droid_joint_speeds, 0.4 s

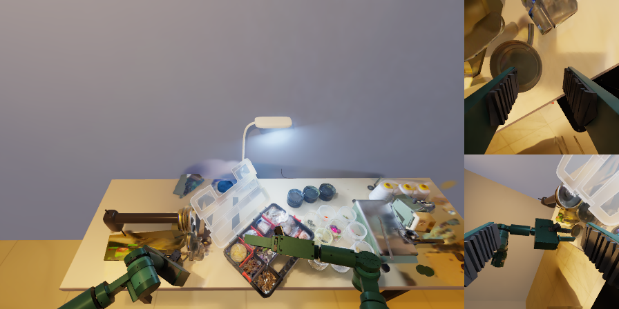R joints -106 116 121 -99 67 91 -40, 335 -52 272, 24 96 -16, 33 -24 -91, 80. L joints 81 94 -52 -82 3 78 -24, 324 205 55, 22 -12 -97, -50 -87 0, 45. Torso joints 94. Base. Camera 58 -1 902, 71 1 -71, 1 -100 -1

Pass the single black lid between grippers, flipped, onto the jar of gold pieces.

[0.00, 0.00, 0.00, 0.00, 0.00, 0.00, 0.00, 0.00, -0.01, 0.00, 0.00, 0.07, -0.01, -0.06, 0.00, 0.44, 0.000, 0.000, 0.000, 0.000]
